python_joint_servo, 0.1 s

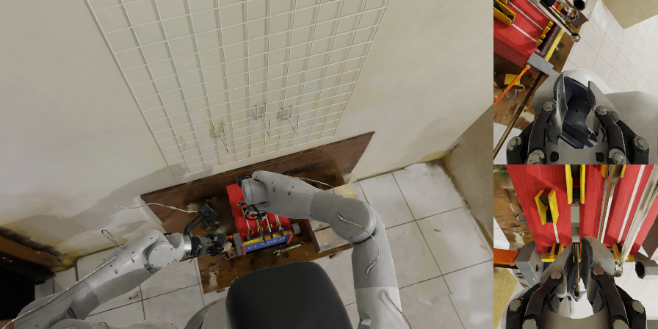R joints -1 -90 -37 -65 47 39 48, 429 15 208, 0 2 -100, 25 -97 -2, 6. L joints 68 -22 -31 -116 0 -13 -28, 304 113 296, 18 -80 -57, -58 -55 60, 25. Camera 54 43 1481, 41 1 -91, 0 -100 -1
right.servo_j([-0.020, -1.574, -0.652, -1.135, 0.814, 0.682, 0.845])
right.gripper.move(0.006)
left.servo_j([1.184, -0.392, -0.533, -2.033, -0.002, -0.229, -0.487])
left.gripper.move(0.025)

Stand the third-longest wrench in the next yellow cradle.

right.servo_j([-0.022, -1.614, -0.674, -1.089, 0.801, 0.671, 0.876])
right.gripper.move(0.000)
